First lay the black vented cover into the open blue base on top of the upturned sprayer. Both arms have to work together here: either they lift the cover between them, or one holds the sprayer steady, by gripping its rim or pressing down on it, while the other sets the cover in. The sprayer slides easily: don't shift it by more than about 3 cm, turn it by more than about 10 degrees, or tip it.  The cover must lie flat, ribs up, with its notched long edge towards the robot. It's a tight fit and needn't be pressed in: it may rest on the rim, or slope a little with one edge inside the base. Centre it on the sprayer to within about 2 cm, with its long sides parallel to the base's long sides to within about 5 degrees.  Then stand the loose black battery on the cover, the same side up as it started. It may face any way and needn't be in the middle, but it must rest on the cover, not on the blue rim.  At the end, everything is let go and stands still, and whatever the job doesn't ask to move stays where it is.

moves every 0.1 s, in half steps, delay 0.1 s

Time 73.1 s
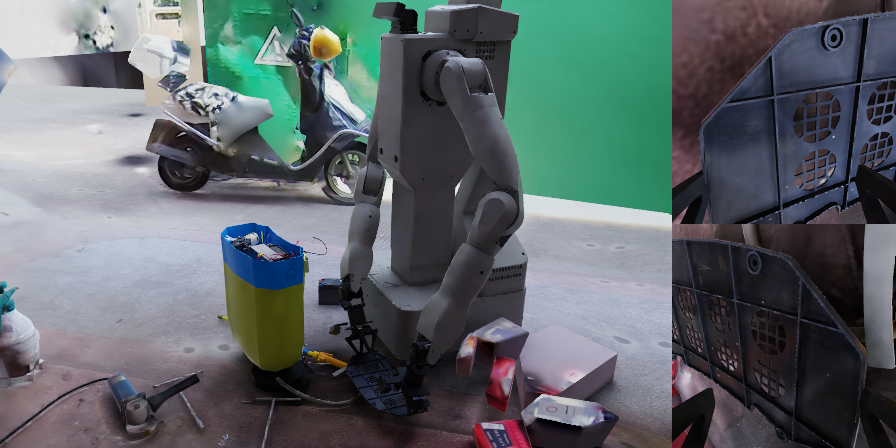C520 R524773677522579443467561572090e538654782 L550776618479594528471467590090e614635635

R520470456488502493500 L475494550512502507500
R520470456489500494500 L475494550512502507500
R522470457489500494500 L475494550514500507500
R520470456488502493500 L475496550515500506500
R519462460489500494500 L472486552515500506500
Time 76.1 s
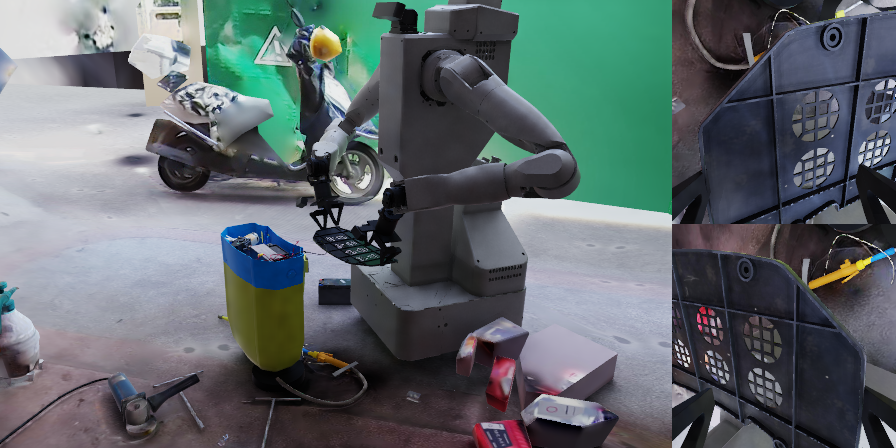C520 R492676726520586453454551573090e507624857 L528679673474593527457464582091e640605617

R459412502484494490500 L404408588522500515500e421560505
R472436494485494488500e453446511 L408422577521500512500e412546495
R486452491487494484500e453446506 L408428564517500511500e406536489
R474450488488494485500e451448501 L395428559517500513500e396540494
R457444484488494487500 L384426562519500513500e380530486
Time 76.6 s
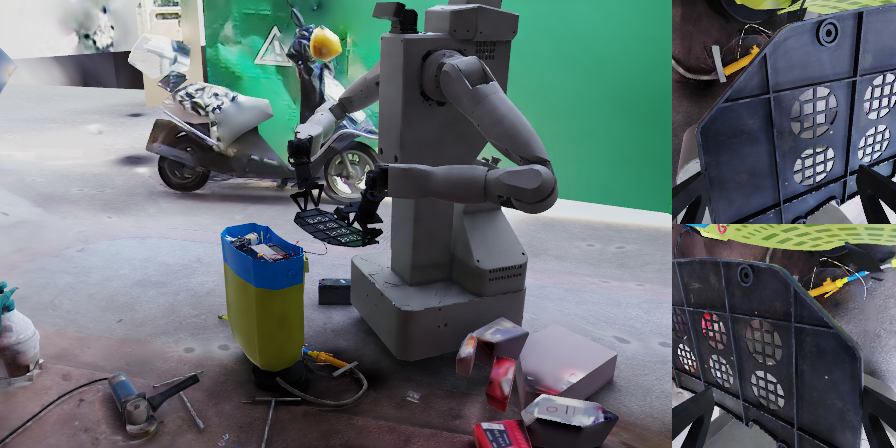C520 R476664733520586452453551572090e496609863 L514668682472591530456460580091e627614618

R459448478487496489500 L384430560517500513500e371512474
R465458472487496489500e462470486 L380438548514500509500e361498466
R471470470488494487500e458468480 L370442535512500509500e352488462
R469468467488494487500e457470478 L368444528510500508500e353486465
R458462457487496489500 L356446520509500510500e350488473
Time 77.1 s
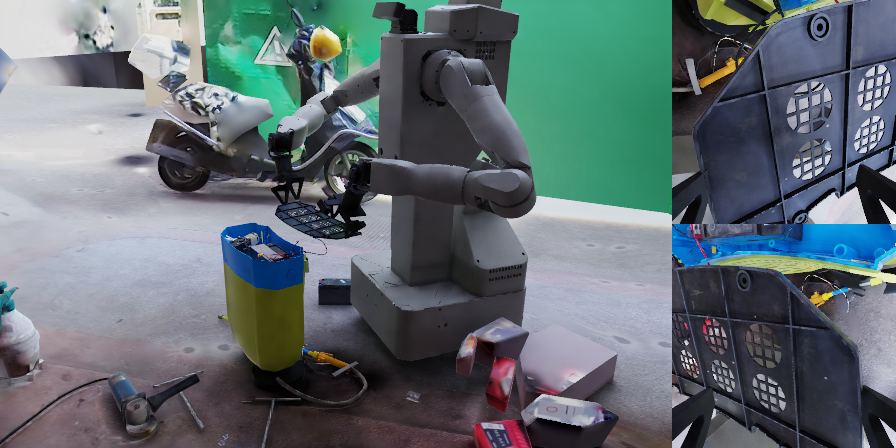C520 R459659735521586452452551571090e487601861 L502664687469589534456455578091e612616615

R456468452487496489500 L347452510508500507500e349490481
R469478450487496489500 L352456503506500507500e357490484
R473488447489496490500e453472459 L347462493506500507500e363488490
R470488442489494490500e440454454 L345466488505500508500e368488494
R470482438487494489500e440450450 L357466488507500509500e380488496
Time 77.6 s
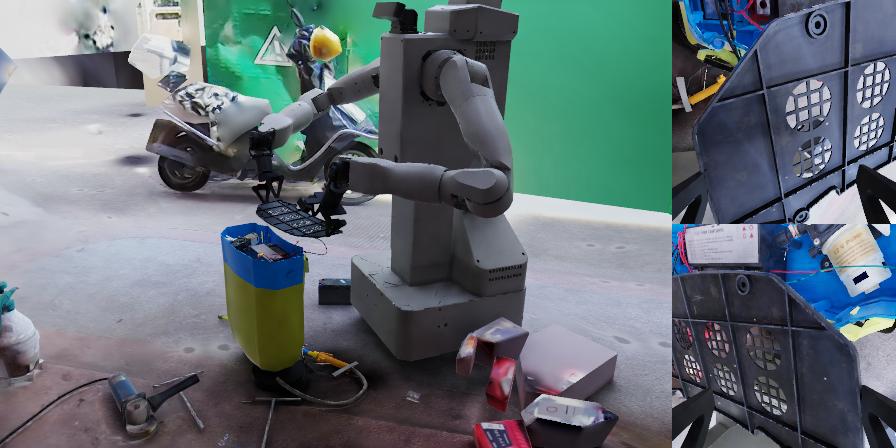C520 R443658733520586452452551572090e479597855 L486662685469589534455455577091e596615612

R457474427486494491500e433448439 L359468489507502509500e389490502
R456474424486494491500e435448433 L372468494509502510500e401490504
R460474423486494491500e441452434 L392468505512502509500e419492506
R476474432486496491500e454462445 L425466524516504510500
R489476436486496491500e466476453 L452474538516506510500
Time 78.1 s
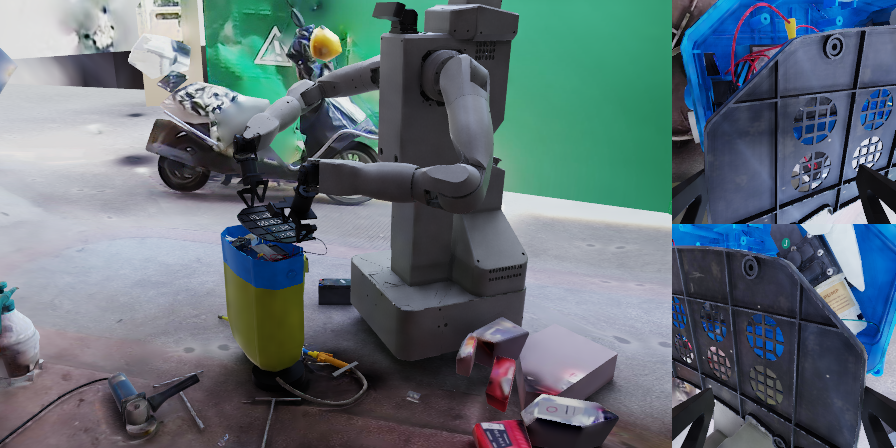C520 R430660729521585452453552571090e470588847 L464663674469590529453458578091e580613612

R502480441486496491500 L465484543516506508500
R514486445486494491500 L468492541514504507500e473496503
R521490448487494489500 L471488543514504507500e475490499
R525488450487496489500 L467476537514504509500
R528484448487496489500 L466468534516504510500
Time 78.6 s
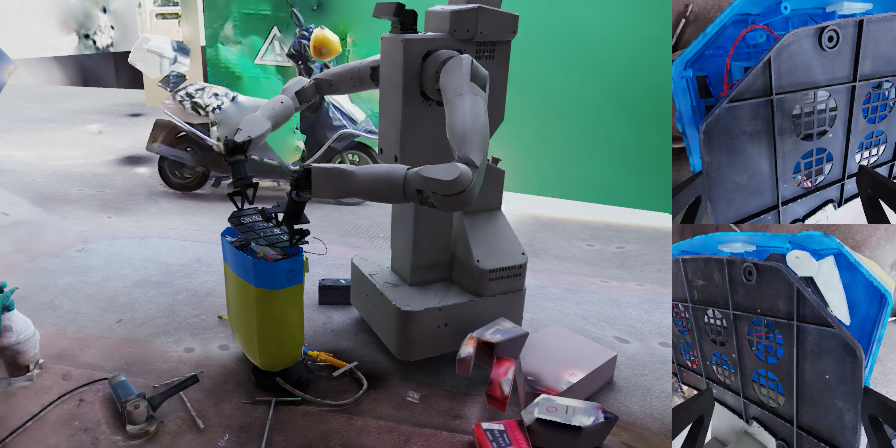C520 R423662726521585452452552571090e465584841 L460666674469590530454458578091e575612612

R531488452487494489500 L473478539514504509500
R532492454489494490500 L478484543514504509500
R534494455489496490500 L479486546514506507500
R534488455489496490500 L483484547516506508500e484498503
R536486456487496489500 L485480548514506507500e487496501
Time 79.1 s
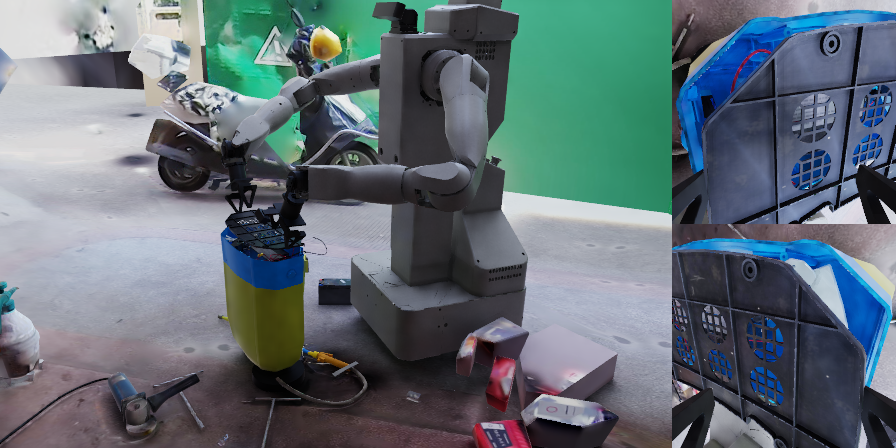C520 R421663725521585452452551571090e464584839 L458667672468590530454458578091e574612612

R537482456487496489500 L483472545514504507500
R538480454487496489500 L482468542514504507500
R538480454487496489500 L482468544514504509500
R537480456487496489500 L482470544514504509500
R538480454487496489500 L482470544514504509500
R538480454487496489500 L483470545514504507500
R536486456487496489500 L484474539514504507500
R536490456487496489500 L483480534514504507500
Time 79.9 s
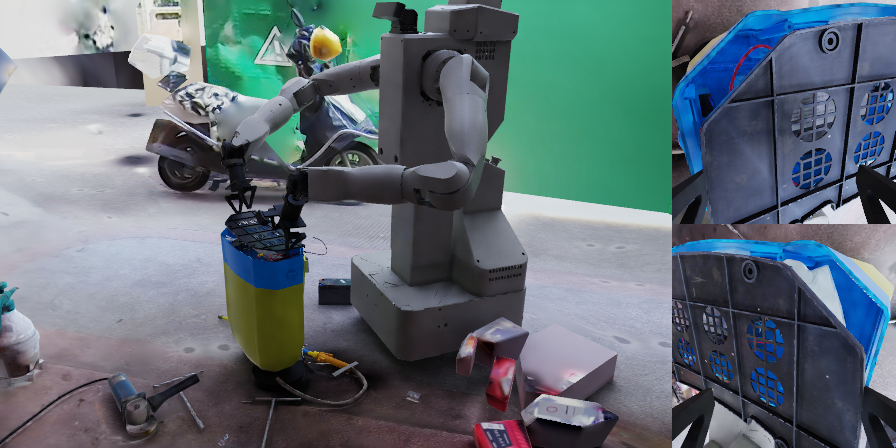C520 R421664725521585452452551571090e464585839 L458669672469590531454458578091e574611612

R533498457487496489500 L483488528514504509500
R531504456488498491500 L485494522514506509500
R528508459488498491500 L489498519512506507500
R527508461489496490500 L492502516511504504500
R522506470491498490500 L491500518511504504500
